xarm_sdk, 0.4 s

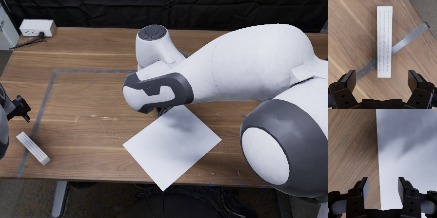R 522 65 104, 0 1 -100, -76 -65 0, 40. L 429 503 121, 0 1 -100, -77 64 1, 69. Camera 19 25 873, 54 1 -84, 2 -100 0
right.set_servo_cartesian([522.1, 64.8, 104.1, -179.9, 0.4, -49.6])
right.set_gripper_position(402)
left.set_servo_cartesian([429.4, 502.6, 121.2, 179.7, 0.3, -129.6])
left.set_gripper_position(694)

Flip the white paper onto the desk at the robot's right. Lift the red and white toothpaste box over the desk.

right.set_servo_cartesian([527.5, 74.6, 97.7, -180.4, 0.2, -48.6])
right.set_gripper_position(403)
left.set_servo_cartesian([433.3, 511.2, 115.2, 179.6, 0.3, -130.6])
left.set_gripper_position(695)
